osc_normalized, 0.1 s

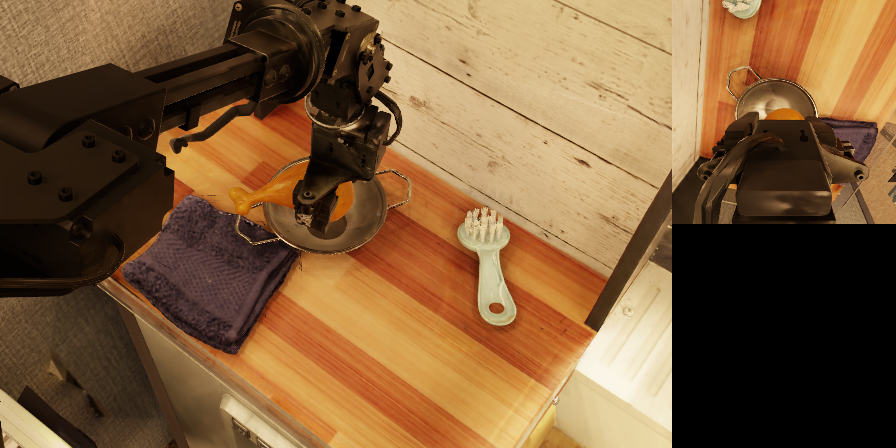R 328 59 59, -1 6 -100, -96 -29 -1, 42. Camera 35 -183 582, 43 35 -83, 62 -78 0

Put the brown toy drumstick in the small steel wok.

[-0.003, 0.006, -0.001, 0.000, 0.000, 0.000, 1.00]
